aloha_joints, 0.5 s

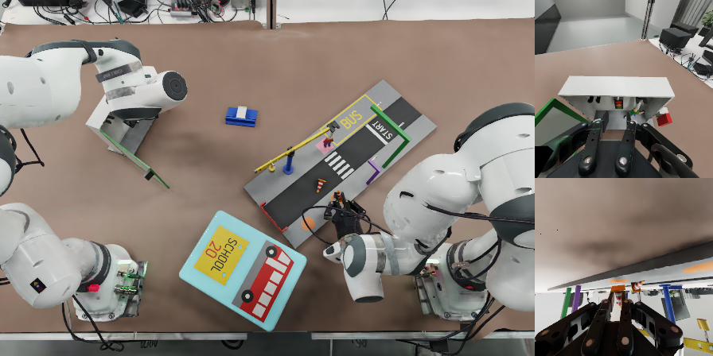R joints 54 24 31 -155 -98 103 -5, 215 -206 49, 90 5 -44, -5 100 1, 16. L joints -46 5 20 -139 55 125 -137, 472 468 161, 25 66 -71, 93 -36 0, 35. Camera -80 21 1045, 34 1 -94, 0 -100 -1
[-0.796, 0.080, 0.342, -2.433, 0.965, 2.184, -2.385, 0.42, 0.937, 0.425, 0.548, -2.699, -1.711, 1.800, -0.092, 0.19]

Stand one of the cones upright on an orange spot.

[-0.796, 0.080, 0.342, -2.433, 0.966, 2.184, -2.385, 0.42, 0.945, 0.451, 0.541, -2.683, -1.713, 1.791, -0.088, 0.00]
